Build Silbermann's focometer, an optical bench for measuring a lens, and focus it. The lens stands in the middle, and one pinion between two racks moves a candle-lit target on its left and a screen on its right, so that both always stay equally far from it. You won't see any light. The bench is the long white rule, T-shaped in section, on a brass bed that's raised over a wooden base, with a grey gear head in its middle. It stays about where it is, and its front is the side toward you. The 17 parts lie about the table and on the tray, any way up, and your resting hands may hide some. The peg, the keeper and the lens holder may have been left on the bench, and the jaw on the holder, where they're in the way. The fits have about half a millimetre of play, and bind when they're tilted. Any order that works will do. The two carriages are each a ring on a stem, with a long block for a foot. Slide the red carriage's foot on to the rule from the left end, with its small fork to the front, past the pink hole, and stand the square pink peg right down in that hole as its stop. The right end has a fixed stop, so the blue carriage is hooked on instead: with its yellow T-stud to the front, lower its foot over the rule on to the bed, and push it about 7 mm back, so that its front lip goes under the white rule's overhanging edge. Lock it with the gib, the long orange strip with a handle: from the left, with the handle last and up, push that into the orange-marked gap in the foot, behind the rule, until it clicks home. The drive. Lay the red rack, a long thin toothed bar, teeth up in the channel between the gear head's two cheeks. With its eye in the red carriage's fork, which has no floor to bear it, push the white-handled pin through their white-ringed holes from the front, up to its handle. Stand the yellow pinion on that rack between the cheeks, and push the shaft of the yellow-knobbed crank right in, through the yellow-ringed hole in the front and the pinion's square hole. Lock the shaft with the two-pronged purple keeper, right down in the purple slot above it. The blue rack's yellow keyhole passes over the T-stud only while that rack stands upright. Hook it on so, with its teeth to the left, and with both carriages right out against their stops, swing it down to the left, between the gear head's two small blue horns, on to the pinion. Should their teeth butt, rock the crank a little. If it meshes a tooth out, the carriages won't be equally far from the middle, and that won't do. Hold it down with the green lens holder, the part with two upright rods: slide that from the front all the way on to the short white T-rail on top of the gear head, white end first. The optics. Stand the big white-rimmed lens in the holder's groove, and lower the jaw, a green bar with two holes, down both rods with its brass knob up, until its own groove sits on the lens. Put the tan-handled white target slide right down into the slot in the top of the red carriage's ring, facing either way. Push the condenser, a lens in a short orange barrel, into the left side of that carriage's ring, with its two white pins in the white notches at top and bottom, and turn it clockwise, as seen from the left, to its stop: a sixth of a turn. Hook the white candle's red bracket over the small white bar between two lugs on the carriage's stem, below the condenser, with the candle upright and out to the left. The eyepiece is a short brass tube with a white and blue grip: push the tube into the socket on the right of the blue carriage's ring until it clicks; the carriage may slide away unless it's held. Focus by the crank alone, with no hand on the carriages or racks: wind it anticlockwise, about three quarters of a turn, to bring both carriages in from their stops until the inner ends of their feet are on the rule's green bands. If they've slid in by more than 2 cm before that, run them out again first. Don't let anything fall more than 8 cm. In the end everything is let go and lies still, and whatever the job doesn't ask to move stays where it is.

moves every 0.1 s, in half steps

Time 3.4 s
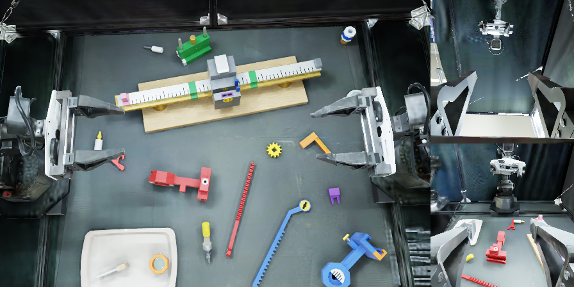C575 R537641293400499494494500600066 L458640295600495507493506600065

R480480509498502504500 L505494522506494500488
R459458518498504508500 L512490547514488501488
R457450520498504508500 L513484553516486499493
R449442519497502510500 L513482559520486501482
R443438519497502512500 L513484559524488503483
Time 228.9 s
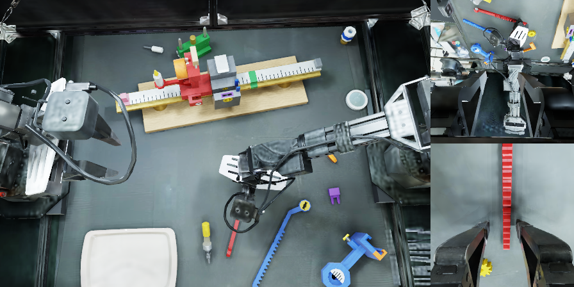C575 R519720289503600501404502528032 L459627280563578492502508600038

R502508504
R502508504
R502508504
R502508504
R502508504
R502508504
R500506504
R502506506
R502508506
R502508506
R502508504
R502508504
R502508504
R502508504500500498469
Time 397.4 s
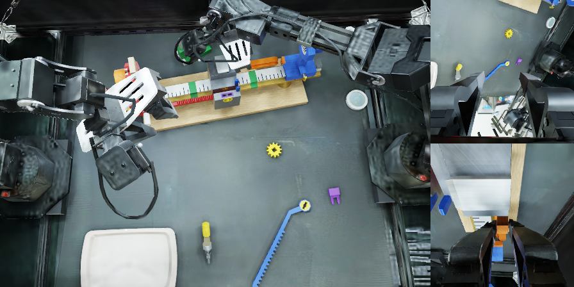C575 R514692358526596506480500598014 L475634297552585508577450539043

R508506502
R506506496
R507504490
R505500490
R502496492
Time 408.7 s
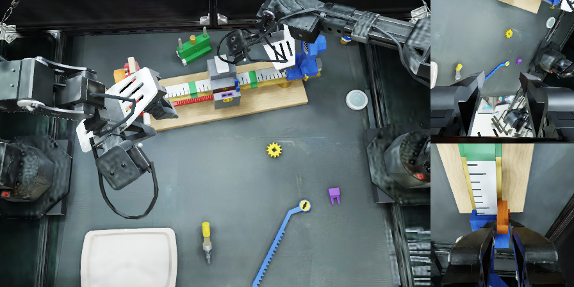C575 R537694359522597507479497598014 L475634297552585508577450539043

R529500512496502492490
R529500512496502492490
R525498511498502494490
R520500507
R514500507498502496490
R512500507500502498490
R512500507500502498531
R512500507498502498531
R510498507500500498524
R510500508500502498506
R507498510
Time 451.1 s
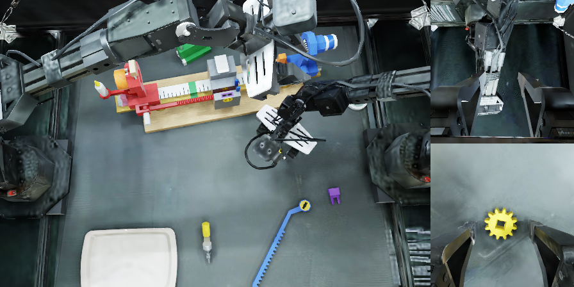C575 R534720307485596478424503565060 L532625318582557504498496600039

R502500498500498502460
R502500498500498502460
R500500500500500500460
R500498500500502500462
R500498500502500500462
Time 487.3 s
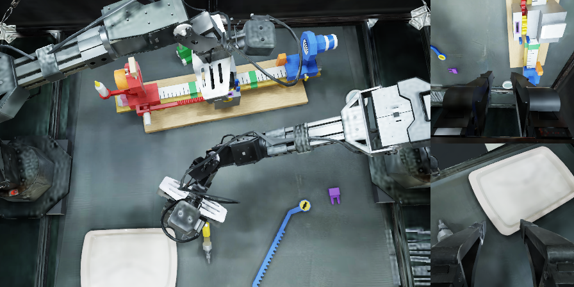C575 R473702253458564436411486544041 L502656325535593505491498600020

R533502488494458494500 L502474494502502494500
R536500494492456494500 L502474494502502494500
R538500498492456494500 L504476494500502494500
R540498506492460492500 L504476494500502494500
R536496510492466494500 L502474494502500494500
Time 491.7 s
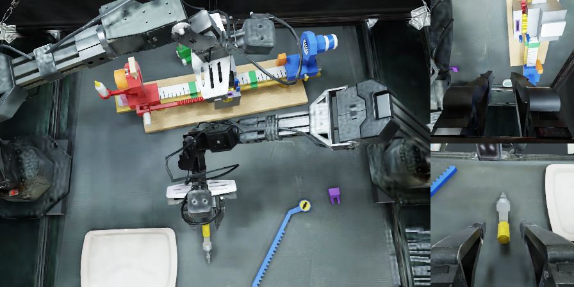C575 R491707255508561421400501491041 L502655325536593505491498600020

R501490484 L502484494
R505496484 L502484494
R509504482 L502484494
R509510482500498498500 L502484494
R509512482 L504488496
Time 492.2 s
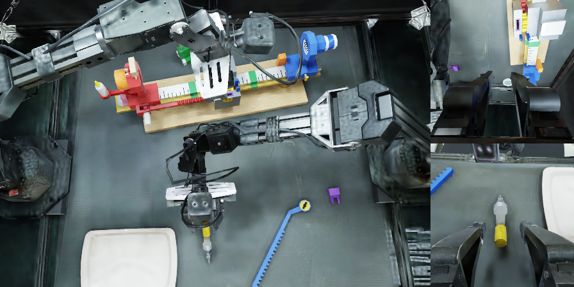C575 R490707254506562421400499491041 L502654325537593505491498600020

R511518483498500496500 L504490496
R511518483 L502494500
R513520481 L502496498
R513522479
R513524479500498494500
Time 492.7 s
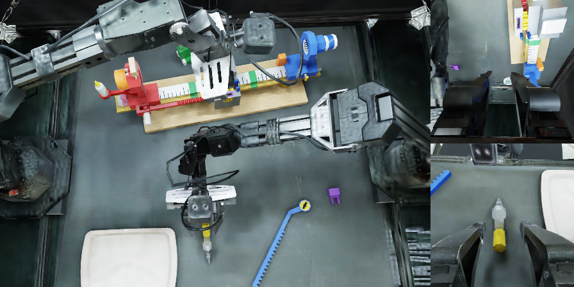C575 R490707252505561421400498492041 L502653325538593505492498600020

R515528477500498494500 L502496500
R513528479 L502496498
R513528479
R513528479
R515528477500498494500
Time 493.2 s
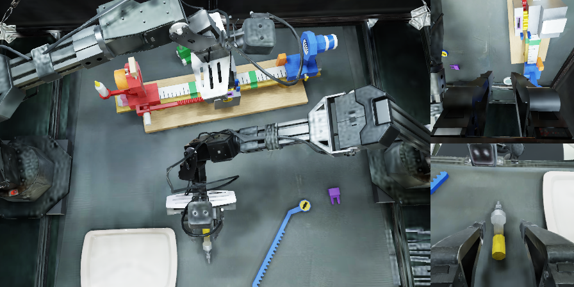C575 R490709249505561421400498492041 L503653325538593505492498600020

R515526481
R513522483
R513522487
R511520489
R510518491
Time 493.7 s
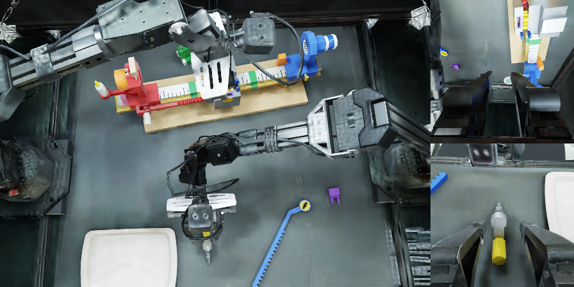C575 R490710248506561421400499492041 L503653324538592505492498600020

R510516491
R510516491
R510516491
R508514490
R510516491
R510516491
R508514490
R510516491
R510516491
R510516491
R510516491
R508514490
R506512492
R508510492
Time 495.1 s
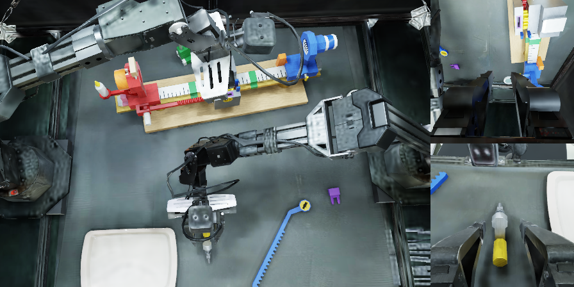C575 R491711248506561421400499492041 L503653324538592505492498600020

R506510492
R508510492
R506510494
R506508494
R506510494
R508510492
R506510494
R506508494
R506510494
R506510494
R506510494
R508512494
R510512495
R508508494
R506506496
R506506496
R504506496
R506506496
R504506496
R504506496
R504506496
R504506496
R506506496
R504504498
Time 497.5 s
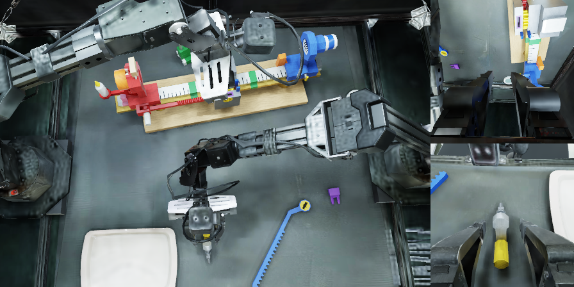C575 R491712247507561421400500491041 L503653324538592505492498600020

R504502498
R504502498
R504502498
R504502498
R504502498
R504502498
R502502498
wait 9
R500500500500500502460
R500500502500500502460
R500500502500500500474
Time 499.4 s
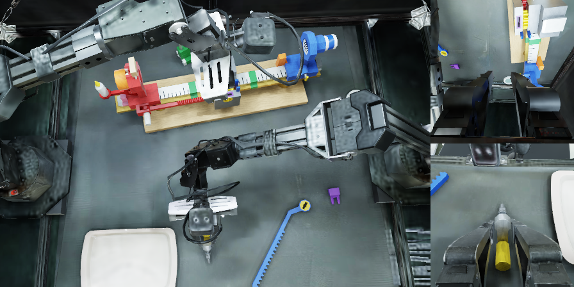C575 R492712247507561421400501491019 L503653324538592505492498600020

R500500502500500500482
R502500502500500500482
R500500500500500502482
hold
hold
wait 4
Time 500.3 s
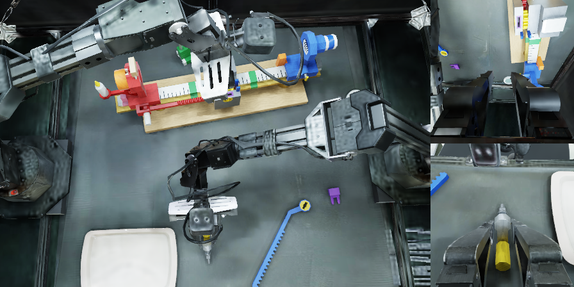C575 R492712247507560421400500491019 L503653324538592505492498600020

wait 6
R500468500502500502490
R498438500502500504490
R506436504506498498490
R516442505510496493490
R527460511517496483490
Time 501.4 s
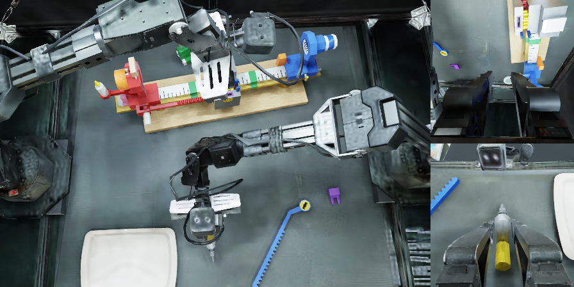C575 R495707248511564424401507491019 L503653324538592505492498600020

R533468518523496479490
R535472524529498477490
R535474530531498478490
R530472534533500480490
R528470537535502482490
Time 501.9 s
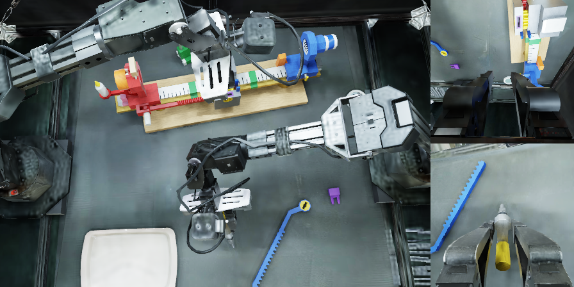C575 R505706255527576441405531496019 L503653324538592505492498600020

R526468537537504484490
R524466539537504486490
R522466541537506486490
R518464543537508488490
R516464545539510490490
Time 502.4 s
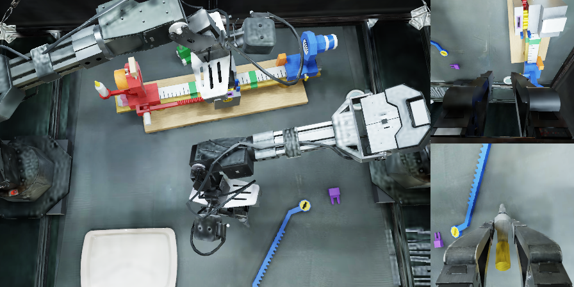C575 R513704265538584462412546513019 L503653324538592505492498600020

R514460545538510492490
R512458545540510494490
R510458545540512494490
R510458545540514496490
R506454546540514498490
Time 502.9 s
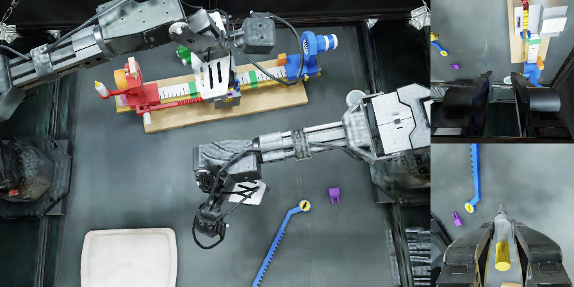C575 R518699275544588485420546537019 L503653324538592505492498600020

R506454544538514500490
R506454542538516500490
R506464540540518502490
R510474539540518500490
R510496535540520498490
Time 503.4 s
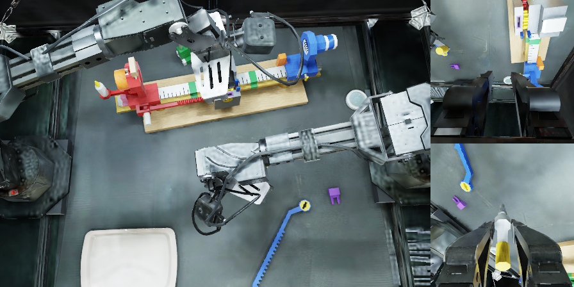C575 R521694284547588505429534561019 L503653324538592505492498600020

R512514531540520496490
R510516531540520498490
R511518529538520498490
R509516528540520500490
R509516528540520502490
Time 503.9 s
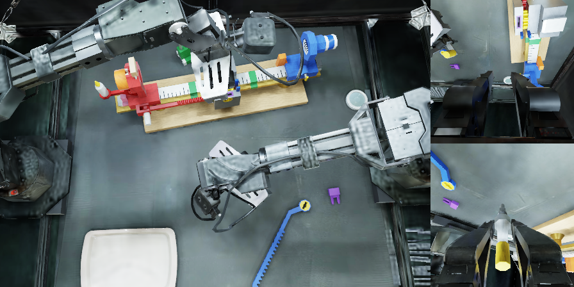C575 R523696290549584523441513580019 L503653324538592505492498600020

R508514530540520504490
R507514528540518506490
R503510520526512503490
R503510516524510503490
R503508518526510503490
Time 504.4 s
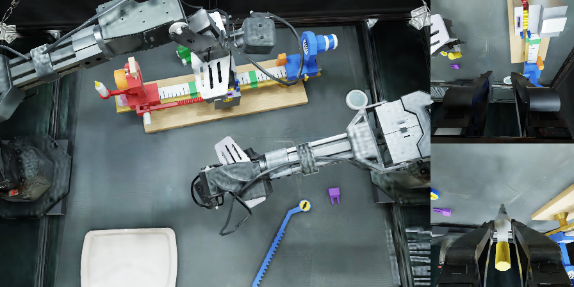C575 R525698295550579535452492588019 L503653324538592505492498600020

R503508518528510505490
R503508518528510505490
R501508518528510507490
R501506520528510507490
R499506514520506503490
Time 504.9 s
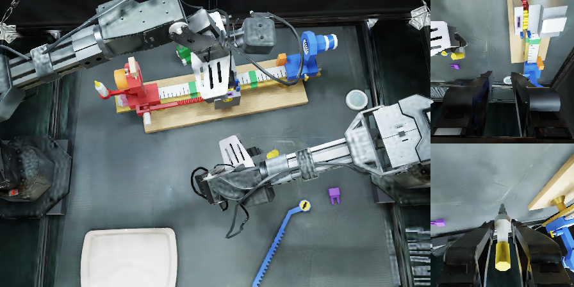C575 R525699298549575545461473588019 L503653324538592505492498600020

R498504508510502501490
hold
hold
hold
hold
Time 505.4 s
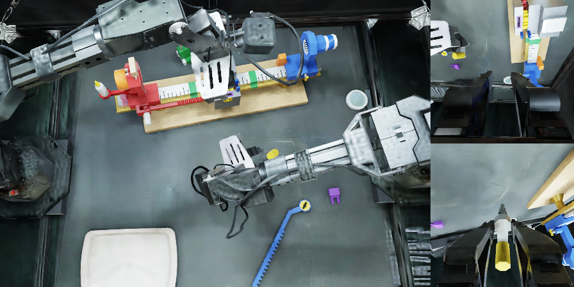C575 R526699299550573546461471588019 L503653324538592505492498600020

hold
R500502508516506507490
R499500516529512514490
R501502522535512516490
R505506526537512516490
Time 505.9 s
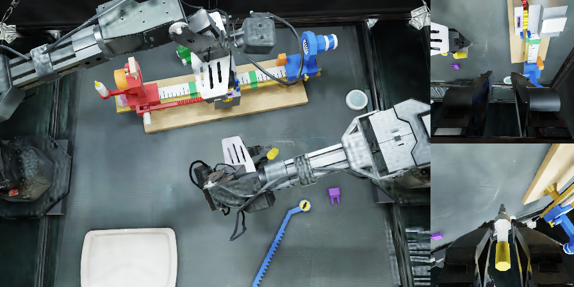C575 R525700302548568555471453583020 L503653324538592505492498600020

R503506526537510516490
R501504524537510518490
R501502524539510520490
R501502524539508522490
R499500524537506522490
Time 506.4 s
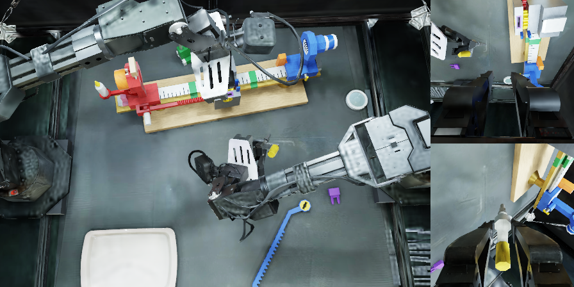C575 R525700306543558569488428568020 L503653324538592505492498600020

R497500524535504522490
R495498522535504524490
R493498522537504526490
R493498520535502528490
R493498520535500528490
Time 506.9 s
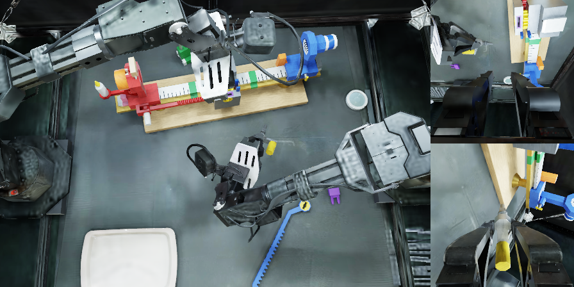C575 R523700311536546581508412546020 L503653324538592505492498600020

R491496518533498528490
R489496515533498530490
R487496513532496532490
R487496513530494532490
R485494513528492531490
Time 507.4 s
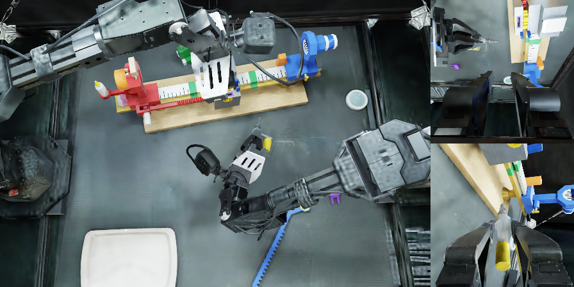C575 R520699313524533591530408525020 L503653324538592505492498600020

R485494511528492533490
R484494509526490533490
R484494507526488535490
R482494505524486535490
R482494503524486535490
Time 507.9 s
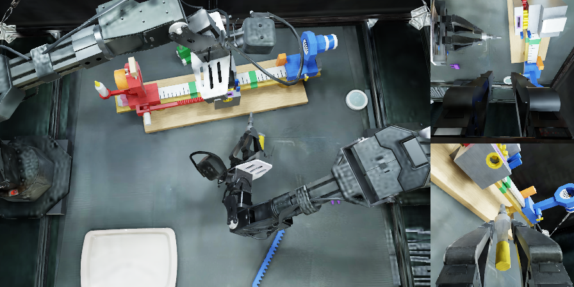C575 R516697315510520597555417511020 L503653324538592505492498600020

R480494501520486535490
R478494499518484535490
R480494497518482535490
R480494495518480535490
R478494493516480535490
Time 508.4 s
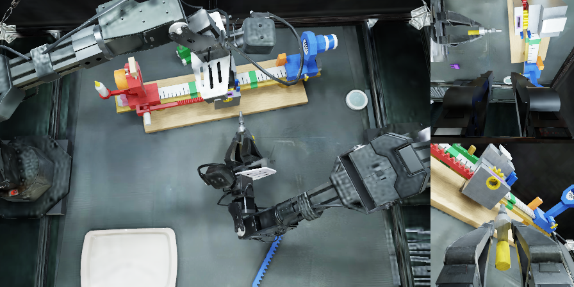C575 R511696314495508600576435509020 L503653324538592505492498600020

R478496493512480535490
R482496505511484527490
R483498519509486520490
R487492527505492514490
R490484534501496510490
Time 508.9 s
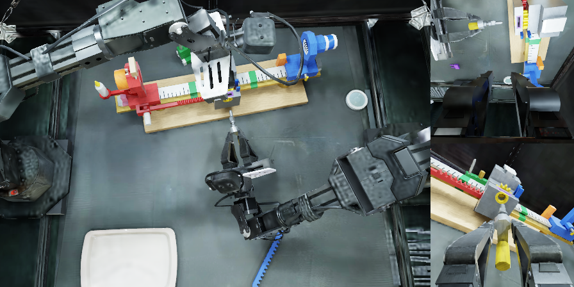C575 R507695314483500599585449515020 L503653324538592505492498600020

R494488532
R497490526
R499494514502500502490
R502500508502498498490
R504500506
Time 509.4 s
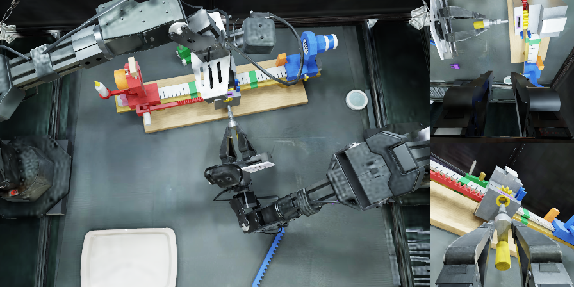C575 R506696317482500598585450515020 L503653324538592505492498600020

R504500506
R502498506
R502498506
R502496504
R502498504
R502498504
R502498506
R502498504
R502498504
R502498504
R502498504
R502498504
R502496504
R502498504
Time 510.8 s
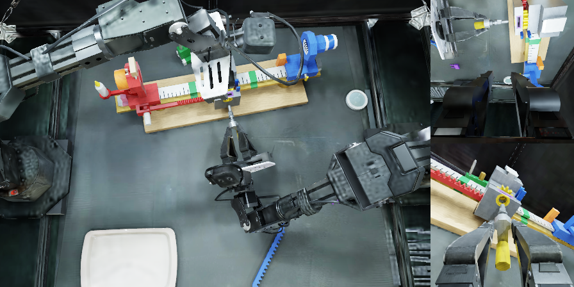C575 R506696317481499598584449516020 L503653324538592505492498600020

R500496504
R500496502
R500496502
R500496502
R500496502
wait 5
R498494504500500504490
R495492510498500504490
R495488514496502506490
R495488510496500506490
R497494512
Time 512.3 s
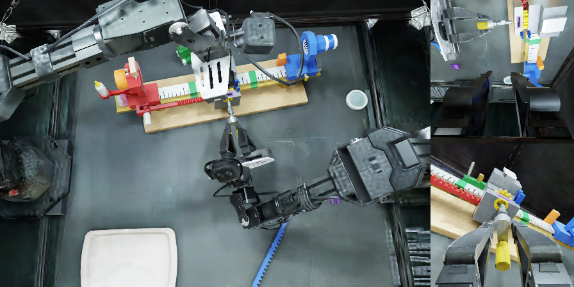C575 R506694319482500598586451515020 L503653324538592505492498600020

R497498512
R497498514
R497500516
R497498518
R497498516
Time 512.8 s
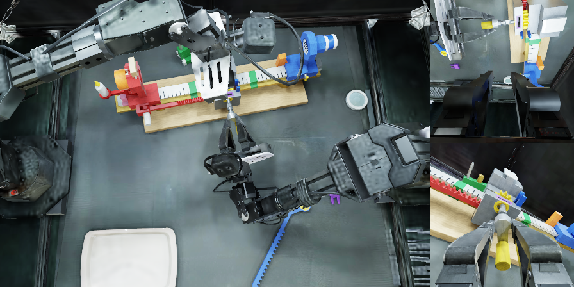C575 R505695322482500598586451516020 L503653324538592505492498600020

R495498514
R495498514498500500490
R495498514
R495498514
R495498516
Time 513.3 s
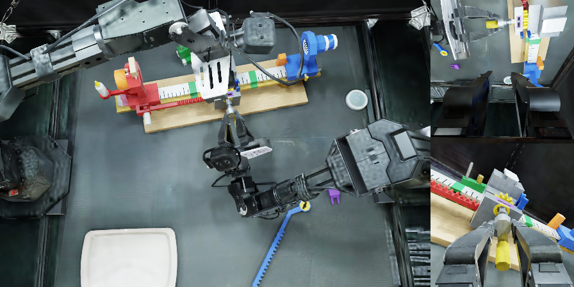C575 R505695325482501598586451516020 L503653324538592505492498600020

R497498514
R495498514
R495498516
R495498516
R497500516
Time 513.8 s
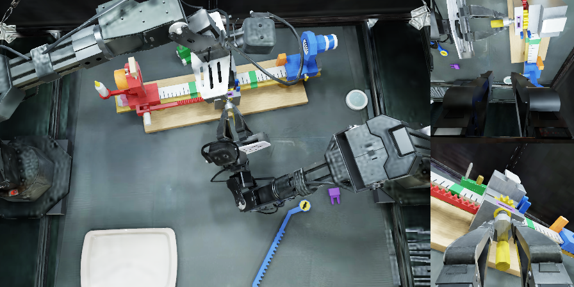C575 R504695328482501598586451516020 L503653324538592505492498600020

R497498516
R497500516
R495498516
R497498518500500500490
R497498514
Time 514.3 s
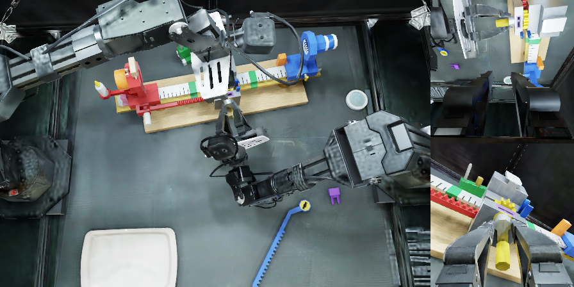C575 R503695331482500598585451516020 L503653324538592505492498600020

R497498510
R497498512
R499500512
R499500512
R497500510
R499500512
R497500510
R499500512
R499500512
R499500512
R499500512
R497498510
R499500512
R497500512
R497500512
R499500510
R499500512
R497500512
R498498508
R500500502
R500500502500500500531
R500500502500500500531
R500500502500500500525
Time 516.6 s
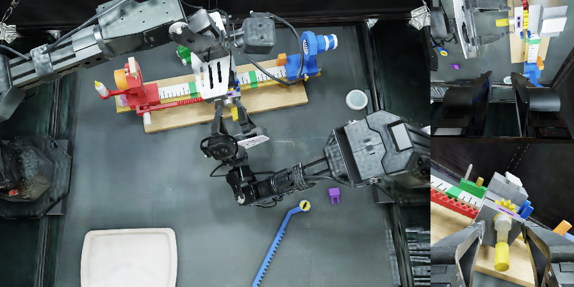C575 R503695331481500598585450516046 L503653324538592505492498600020

R500500502500500500506
hold
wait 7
R501506484
R502510466
R506490452
